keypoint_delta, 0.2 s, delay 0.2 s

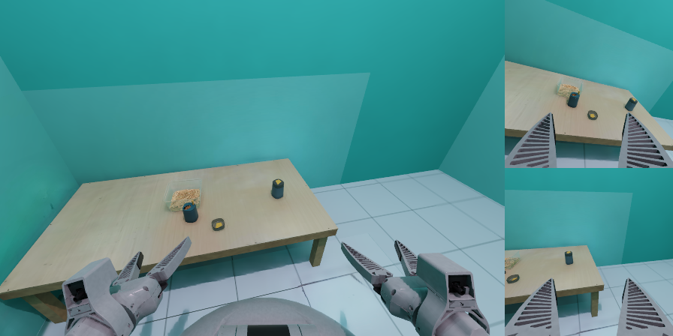R 280 431 309, -1 33 94, 100 -1 2, 119. L -222 432 307, 2 33 94, 95 -31 9, 119. Base. Camera 684, -1 54 84, 100 1 0

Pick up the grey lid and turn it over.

R500500500 L500500500496501500504499501 B516511488
